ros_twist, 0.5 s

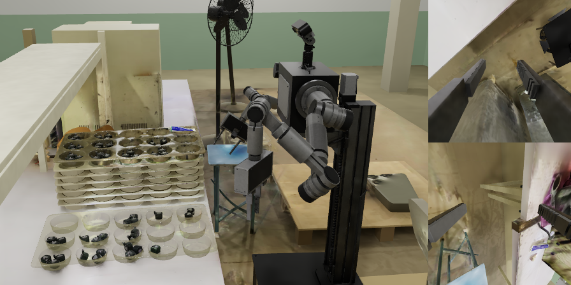R 394 -408 58, 55 -1 -84, 84 -2 55, 92. L 372 635 243, 0 -1 -100, -56 -83 1, 41. Base. Head 0 36. Camera 544 1877 921, -4 -94 -34, -100 4 0

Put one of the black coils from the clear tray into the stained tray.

right_twist: {linear: {x: 0.000, y: 0.000, z: 0.000}, angular: {x: 0.00, y: 0.00, z: 0.00}}
right_gripper: {position: 0.092}
left_twist: {linear: {x: 0.000, y: 0.000, z: 0.000}, angular: {x: 0.00, y: 0.00, z: 0.00}}
left_gripper: {position: 0.039}
cmd_vel: {linear: {x: 0.030, y: -0.040}, angular: {z: -0.052}}
head: {pan: 0.00, tilt: 0.00}
